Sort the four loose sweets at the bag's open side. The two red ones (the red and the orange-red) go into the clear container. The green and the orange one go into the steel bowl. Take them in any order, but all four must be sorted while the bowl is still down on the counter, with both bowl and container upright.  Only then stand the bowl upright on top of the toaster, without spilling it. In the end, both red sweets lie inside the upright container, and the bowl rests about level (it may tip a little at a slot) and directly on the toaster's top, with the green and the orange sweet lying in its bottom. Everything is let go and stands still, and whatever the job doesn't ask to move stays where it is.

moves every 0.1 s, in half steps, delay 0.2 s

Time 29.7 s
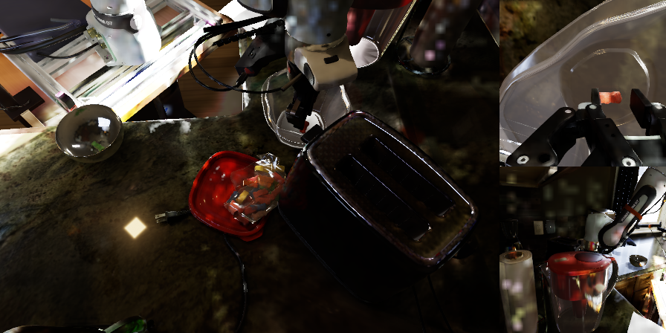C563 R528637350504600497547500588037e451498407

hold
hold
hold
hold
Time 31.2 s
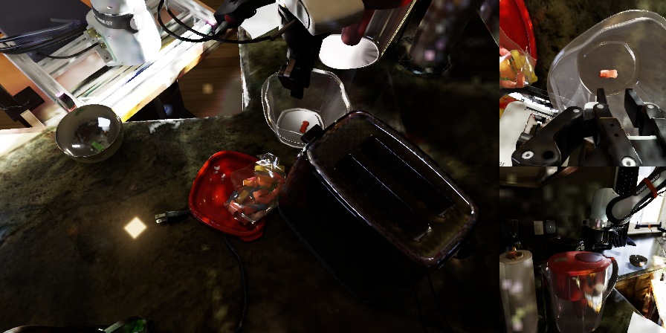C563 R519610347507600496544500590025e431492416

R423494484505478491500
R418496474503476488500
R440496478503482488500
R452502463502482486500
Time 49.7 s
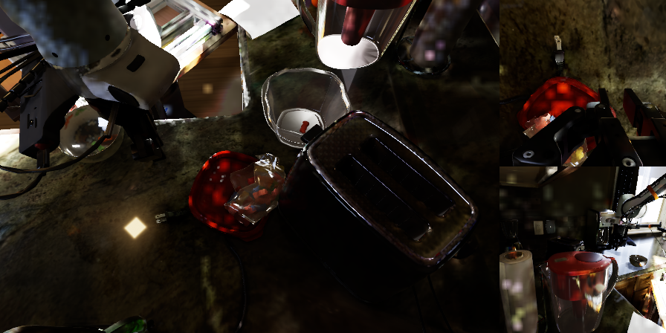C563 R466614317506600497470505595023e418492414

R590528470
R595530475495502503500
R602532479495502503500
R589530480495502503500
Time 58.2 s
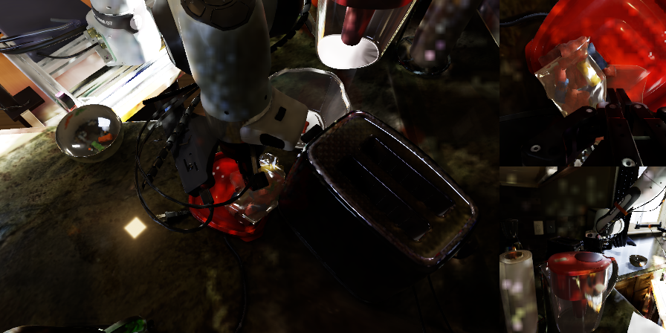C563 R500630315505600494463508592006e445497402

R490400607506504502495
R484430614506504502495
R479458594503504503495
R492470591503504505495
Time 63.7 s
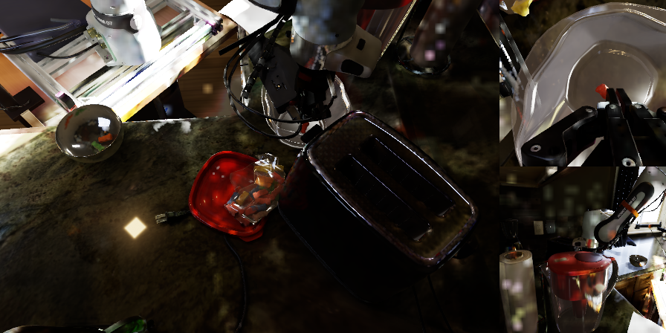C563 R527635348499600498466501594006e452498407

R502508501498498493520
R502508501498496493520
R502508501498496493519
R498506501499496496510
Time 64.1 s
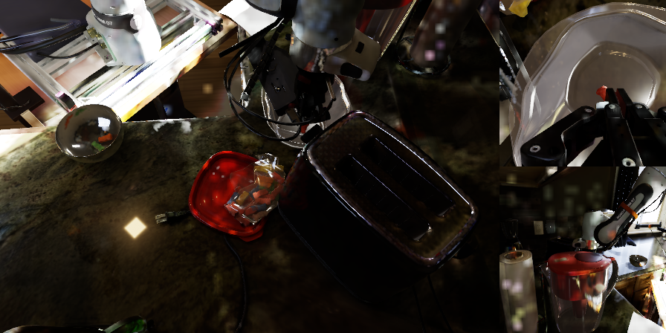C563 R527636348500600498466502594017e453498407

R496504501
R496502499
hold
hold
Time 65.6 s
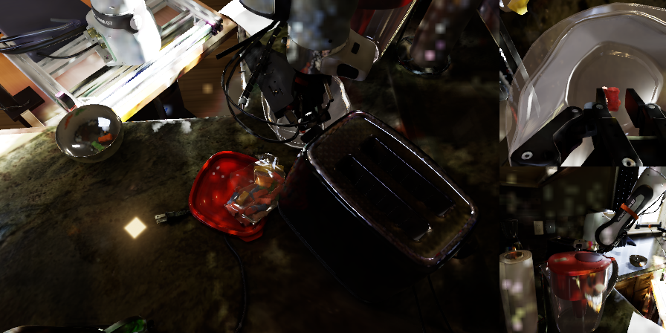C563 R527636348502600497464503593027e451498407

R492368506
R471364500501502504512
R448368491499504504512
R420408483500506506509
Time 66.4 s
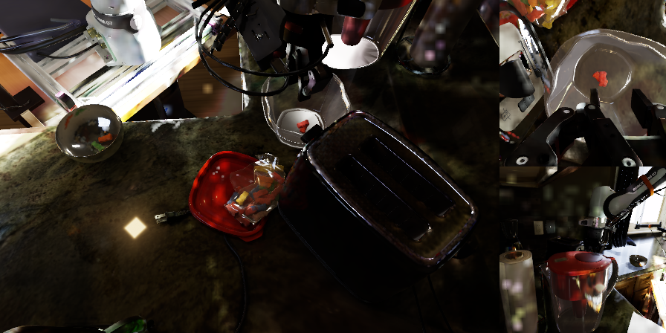C563 R518609345504600498466503594039e431492414

R406494487500500506500
R395492482500500506500
R410492487
R408492488
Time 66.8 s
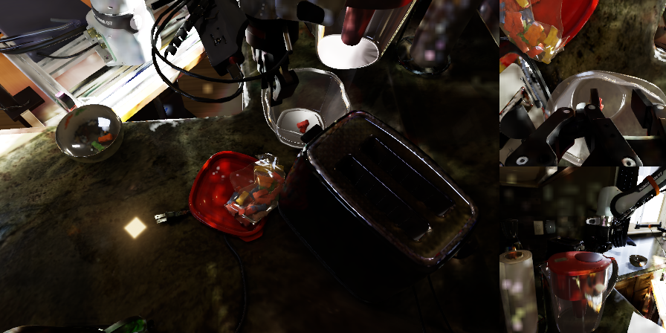C563 R506609342503600498467503594039e424491417

R404494487
R394496484
R410496487
R408498488503500505500
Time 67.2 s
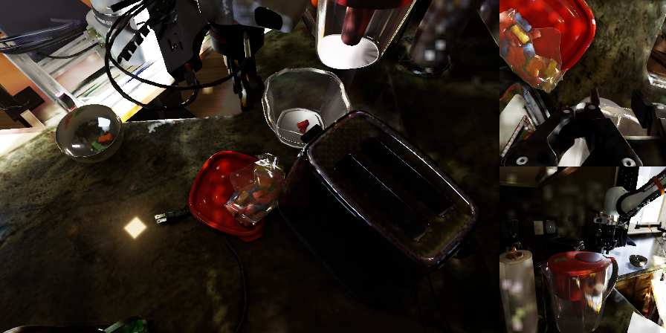C563 R494608339503600498467503594039e418491419

R408500488
R399502483502500507500
R413502485
R410504487
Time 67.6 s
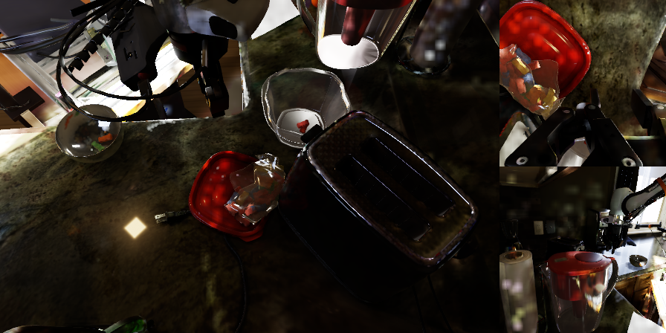C563 R482609336503600499467502595039e413492422

R408508486
R399512483
R414510488
R413510485501500504500
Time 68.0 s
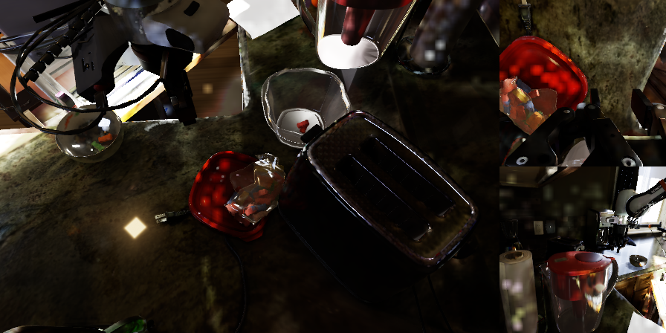C563 R471610333502600499468501595039e409492424

R411512485
R402516480501502504500
R417514484
R416514482
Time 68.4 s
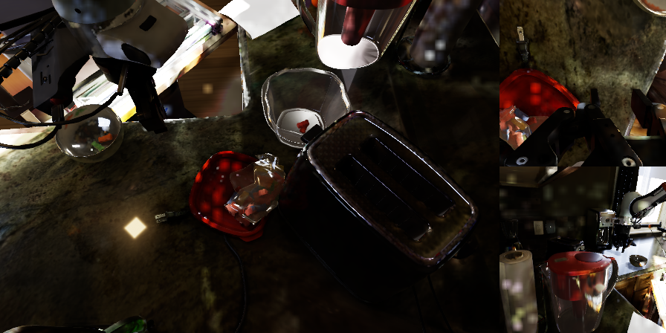C563 R459612331501600500468500595039e407493425

R414516479
R409518476
R419516479
R427516479
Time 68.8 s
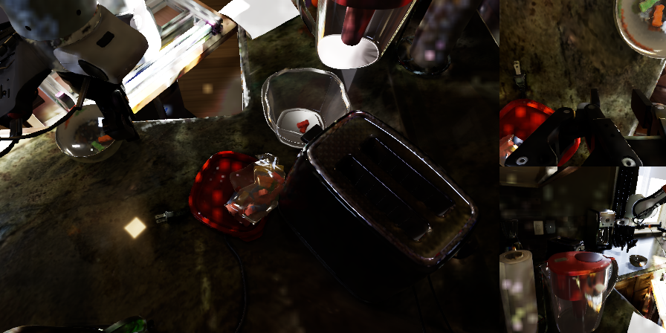C563 R447614329501600501469499595039e405493426

R437514480
R443514481
R447514481
R451514482
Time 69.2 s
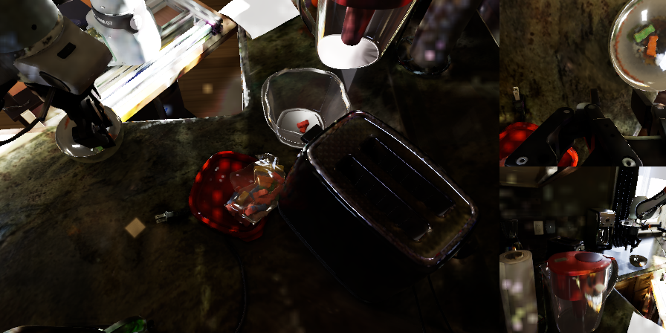C563 R438616327502600501469500595039e404493426

R457514483
R461512483
R463512483
R463510483498500506500
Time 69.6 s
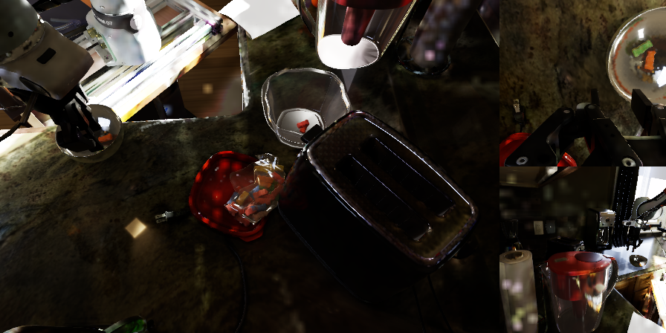C563 R434616326502600501469500595039e403493426

R463510483498500506500
R467508484498500506500
R471506483498500506500
R475506485498500506500
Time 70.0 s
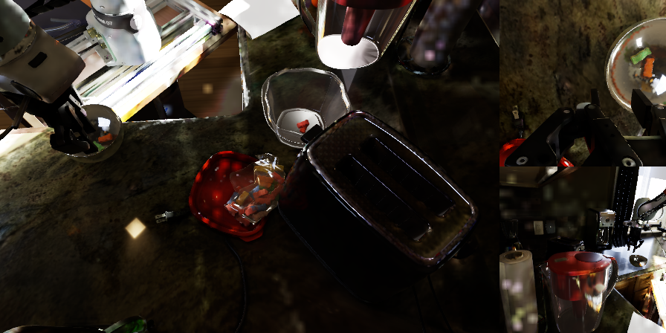C563 R431617326503600501469500595039e403493426

R480504484498500506500
R480504484498500508500
R480504484498500508500
R483502487498500506500
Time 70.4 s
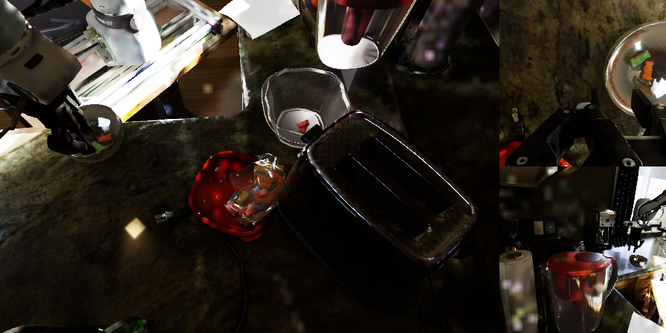C563 R431618325502600501469500595039e404493425

R487502488
R494500492
R499498496
hold
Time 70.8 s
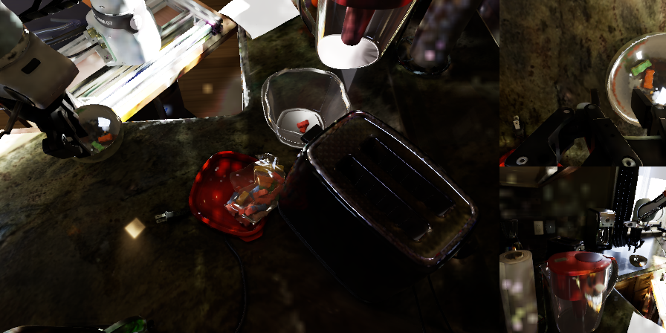C563 R428618324500600500469500595039e404493424

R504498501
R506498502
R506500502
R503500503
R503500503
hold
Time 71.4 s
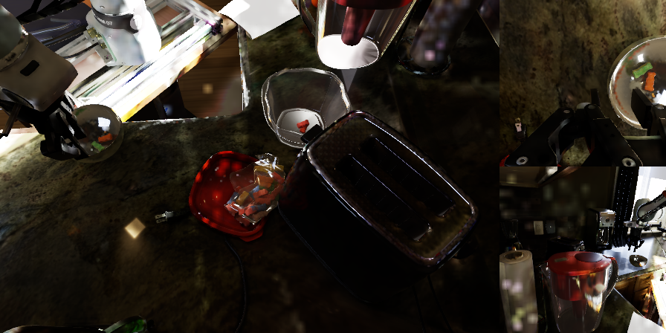C563 R428618323500600500469500595039e405493424

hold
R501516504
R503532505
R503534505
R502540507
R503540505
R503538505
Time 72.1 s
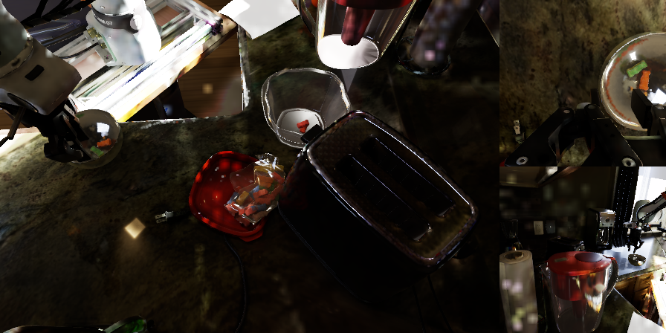C563 R428621324499600500469500595039e406493422

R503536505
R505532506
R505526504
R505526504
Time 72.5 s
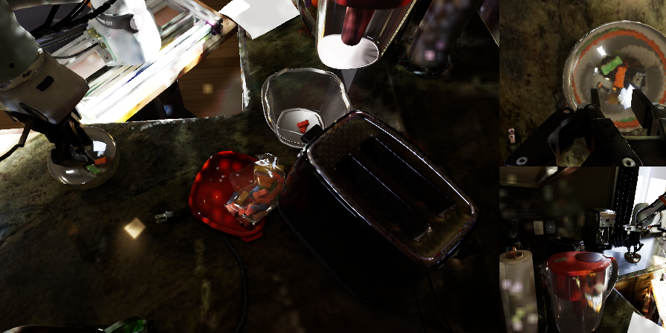C563 R428625324498600500469500595039e408492419

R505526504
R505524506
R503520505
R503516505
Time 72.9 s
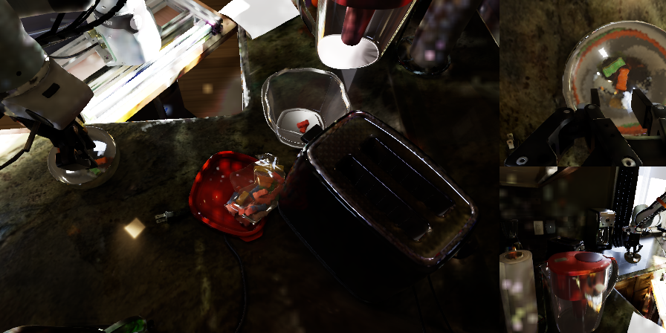C563 R428628323498600500470500595039e410492417

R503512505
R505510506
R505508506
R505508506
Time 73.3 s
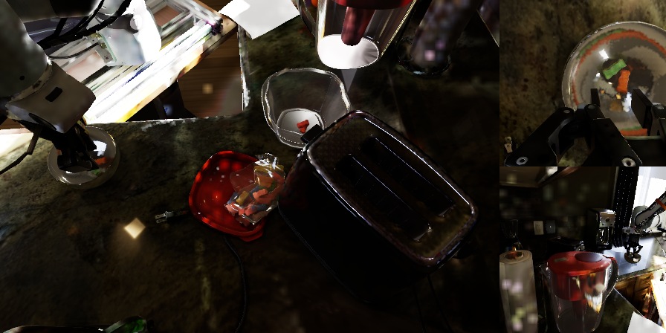C563 R428629323498600500470499595039e410492416

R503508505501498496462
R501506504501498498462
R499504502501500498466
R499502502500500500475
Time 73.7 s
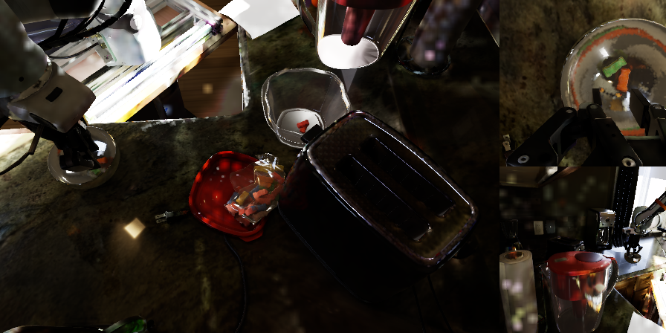C563 R429629324500600500469500595026e411492416

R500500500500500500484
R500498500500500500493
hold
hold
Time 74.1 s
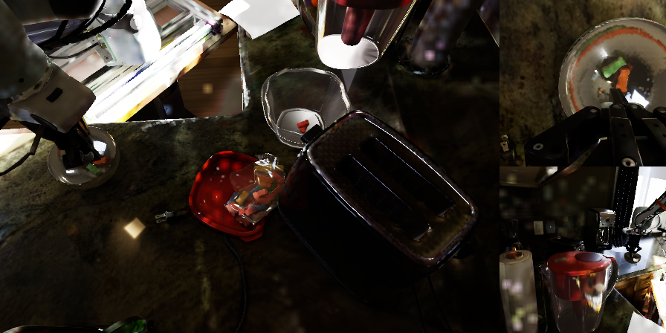C563 R429630324500600500469500595001e411492416

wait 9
R500474500500500500538
R500448500500500500538
R496426507500500500534
R487412517499502502526
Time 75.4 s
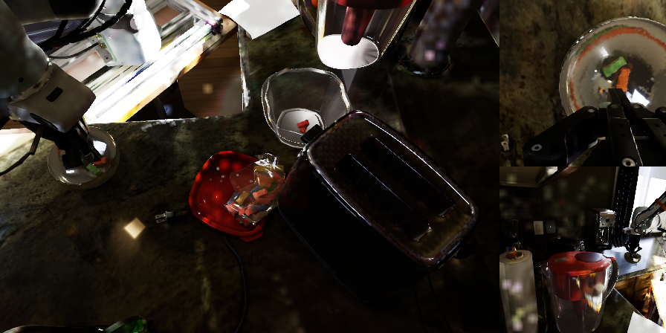C563 R429629324500600500468500595012e409492418

R474428540499502502517
R461448562502504501509
R456472579
R455488589
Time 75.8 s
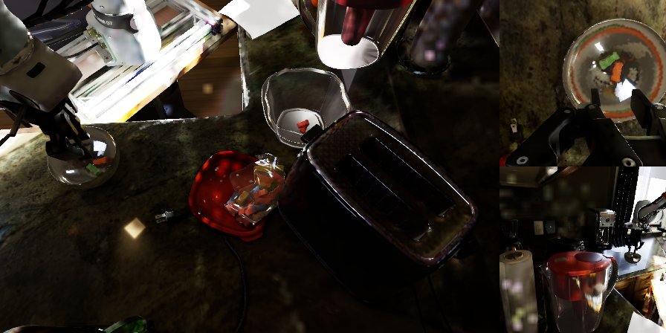C563 R427618326500600499468501595039e403494427

R467514578
R478532560
R488534540
R493538523
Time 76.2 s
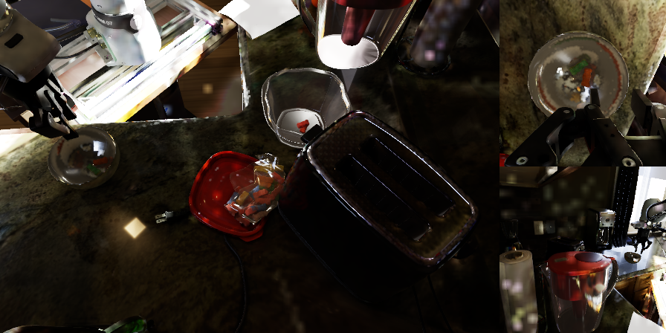C563 R421619336501600500468500595039e398496436

R495538509
R494538505
R493538502
R494536500
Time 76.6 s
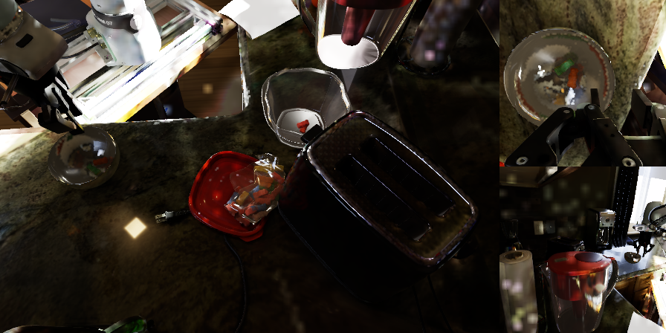C563 R421623338502600501468500595039e397496438

R494530498
R494528498
R496528499
R496524499
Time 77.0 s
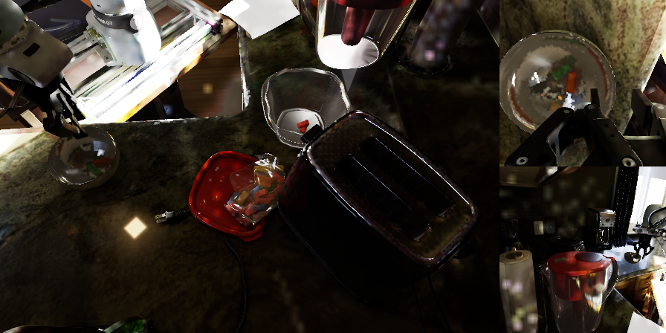C563 R421626338502600500469500595039e399495435

R496522501
R496518499
R496514499
R498512499e492502491
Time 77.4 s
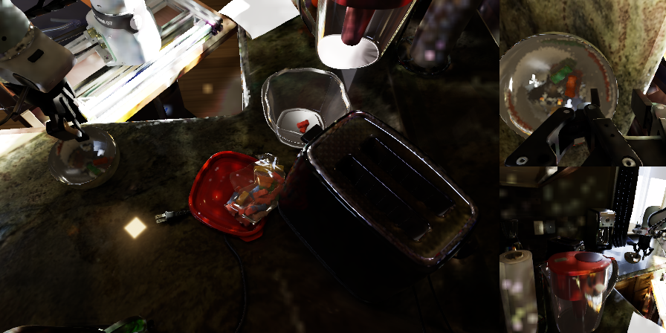C563 R421628338501600501469500595039e399495433

R498510501e492502493
R498508499
R498506499499502504462
R498504499499502504462
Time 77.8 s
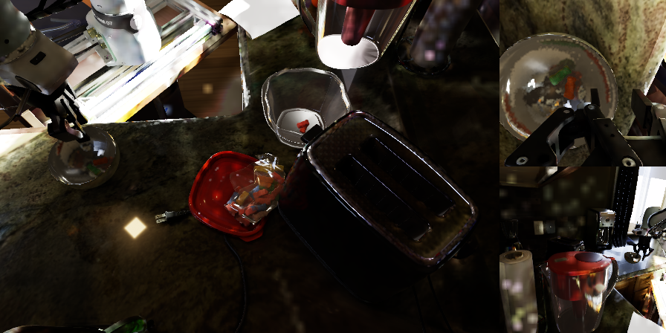C563 R420629339501600501468500595039e399495432

R498504499499502502465
R500504500500500500474
R499504502500500500484
R499502502500500500493
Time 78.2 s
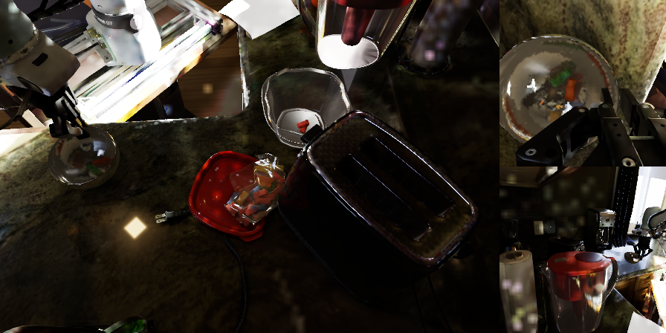C563 R420629338500600500469500595008e399495432

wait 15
R506482502
R512462501
R540450499
R565442492
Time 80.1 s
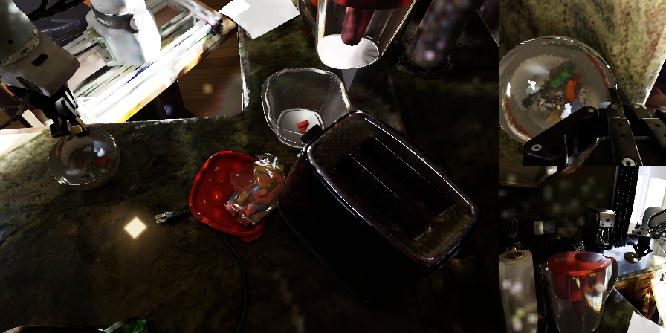C563 R421629338500600500469500595004e399495432

R577440485
R589440482
R593440479
R597438476
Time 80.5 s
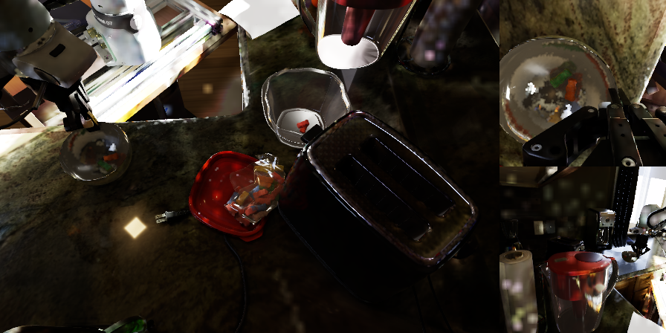C563 R430625339499600500469500595004e398495433

R577446479
R575442478
R578438477
R586432475
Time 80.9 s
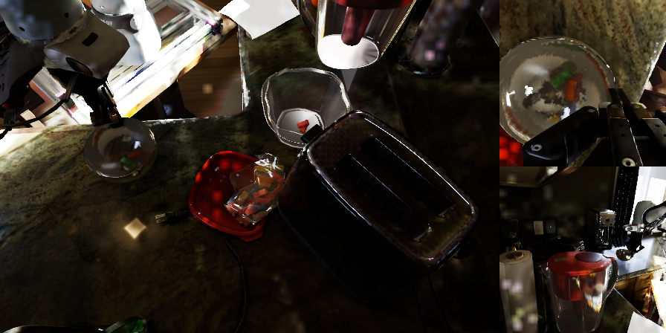C563 R442620337500600499468501595004e399495431

R573438477
R588424476
R605408474
R622388473
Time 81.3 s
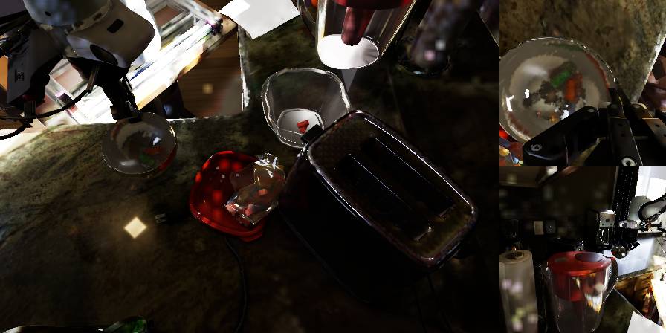C563 R452614336500600499469501595004e400494429

R633374472
R600402477
R598400478
R602396479
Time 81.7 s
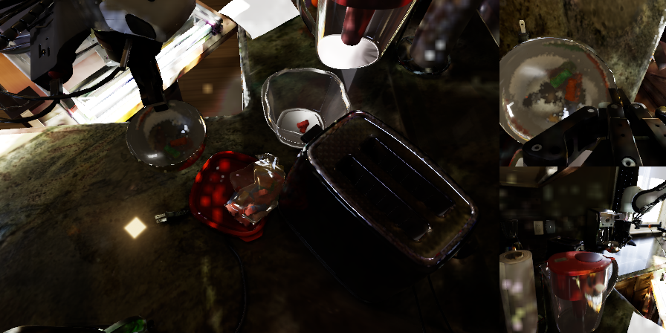C563 R468601333500600498469502595004e403493427

R620380481
R598402485
R606398485
R617404484
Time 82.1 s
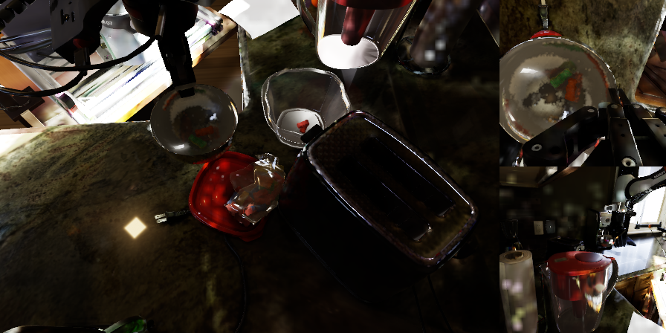C563 R481589331500600498469502595004e408492423

R636398483
R640410484
R635428485
R620446487
